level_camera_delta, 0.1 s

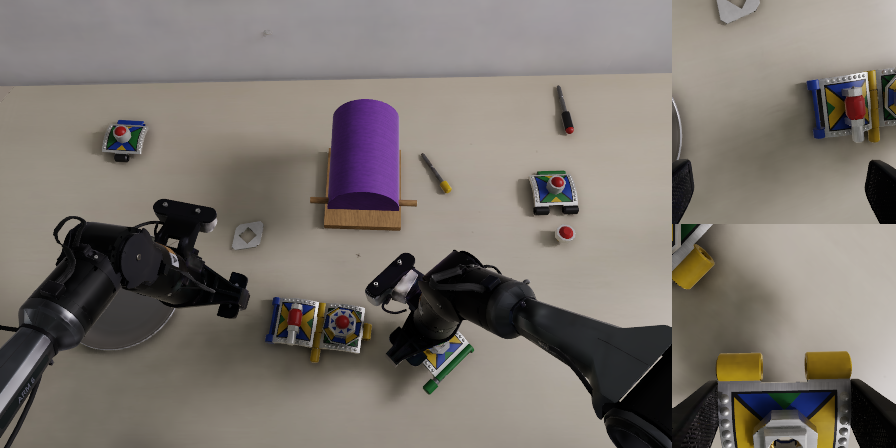R 112 816 207, -2 100 1, 75 1 66, 72. L -191 714 240, 19 97 15, 94 -14 -30, 98. Camera 872, -2 90 43, 100 3 0

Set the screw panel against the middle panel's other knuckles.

R482507501502474501459 L478492493510505503501
